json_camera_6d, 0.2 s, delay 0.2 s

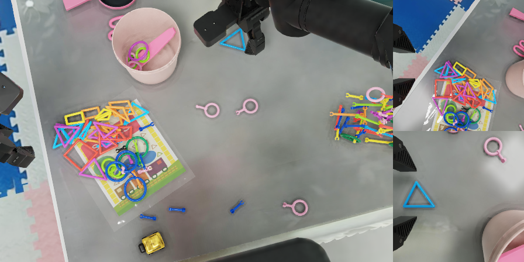R 94 -210 1134, -1 21 98, -61 -78 17, 72. L -330 24 932, 1 3 100, 76 65 -3, 41. Camera 1110, 0 -21 -98
{"right": {"position": [0.094, -0.210, 1.134], "rotation": [-0.795, 0.592, -0.134, -0.607, -0.777, 0.167], "gripper": 0.072}, "left": {"position": [-0.330, 0.024, 0.932], "rotation": [0.649, -0.760, 0.020, 0.760, 0.649, -0.026], "gripper": 0.041}}

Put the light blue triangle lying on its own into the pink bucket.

{"right": {"position": [0.097, -0.207, 1.149], "rotation": [-0.794, 0.594, -0.132, -0.608, -0.776, 0.169], "gripper": 0.073}, "left": {"position": [-0.330, 0.024, 0.932], "rotation": [0.650, -0.760, 0.021, 0.760, 0.649, -0.026], "gripper": 0.042}}
